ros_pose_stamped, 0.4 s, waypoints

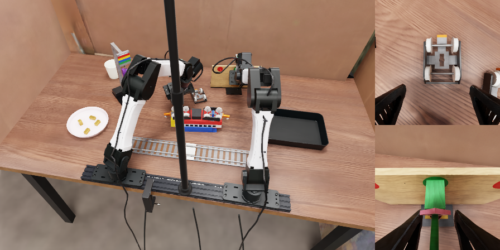R 575 -164 98, 75 11 -65, 14 -99 0, 41. L 456 116 56, 38 30 -88, 58 -81 -3, 84. Camera -472 -96 919, 65 11 -75, 17 -99 0
right_pose: {position: {x: 0.5746, y: -0.1636, z: 0.0982}, orientation: {x: -0.907, y: -0.064, z: -0.416, w: 0.029}}
right_gripper: {position: 0.0407}
left_pose: {position: {x: 0.4562, y: 0.1163, z: 0.0559}, orientation: {x: -0.924, y: -0.292, z: -0.232, w: 0.087}}
left_gripper: {position: 0.0844}

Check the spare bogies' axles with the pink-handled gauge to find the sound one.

right_pose: {position: {x: 0.5747, y: -0.1636, z: 0.0969}, orientation: {x: -0.905, y: -0.060, z: -0.420, w: 0.031}}
right_gripper: {position: 0.0399}
left_pose: {position: {x: 0.4550, y: 0.1111, z: 0.0877}, orientation: {x: -0.919, y: -0.300, z: -0.244, w: 0.076}}
